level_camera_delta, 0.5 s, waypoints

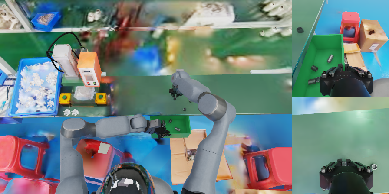R 180 1243 618, 1 99 14, 100 0 -7, 13. L 143 1315 381, 67 75 0, 1 0 -100, 7. Camera 1257, -1 90 44, 100 1 0

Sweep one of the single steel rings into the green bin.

R490499412498500501501 L501500499500500500493
